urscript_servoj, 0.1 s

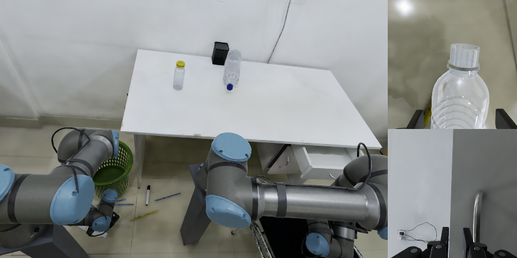R joints -202 -167 -97 -23 205 -13, -121 -888 669, 78 -48 39, 39 -9 -91, 18. L joints -104 -215 -84 14 110 113, 164 220 35, -19 39 -90, -73 56 39, 81. Camera -332 0 1478, 58 -29 -76, -28 -95 15
servoj([-3.5338, -2.9181, -1.6867, -0.4088, 3.5771, -0.2190]) # right
rq_move(202) # right
servoj([-1.8208, -3.7574, -1.4731, 0.2409, 1.9194, 1.9726]) # left
rq_move(20) # left

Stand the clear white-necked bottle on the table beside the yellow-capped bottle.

rq_move(203) # right
servoj([-1.8156, -3.7663, -1.4590, 0.2371, 1.9208, 1.9780]) # left
rq_move(33) # left
